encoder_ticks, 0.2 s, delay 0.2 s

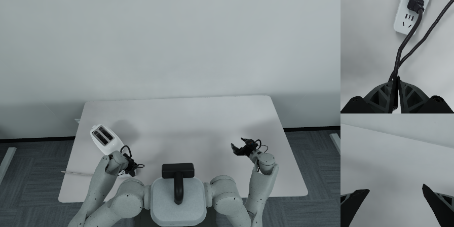R joints -117 -62 138 -114 6 35 64, 363 -408 181, 77 30 -56, 38 -92 4, 82. L joints 132 -40 -124 -140 -171 -49 82, 228 239 147, 17 -33 -93, 90 44 1, 5. Camera -137 18 1308, 55 0 -84, -3 -100 -2
721,1340,3613,752,2118,2449,2779,82,3553,1595,641,450,107,1492,2981,5

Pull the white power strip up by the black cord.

721,1340,3613,752,2118,2449,2779,82,3534,1601,664,455,134,1478,2998,0
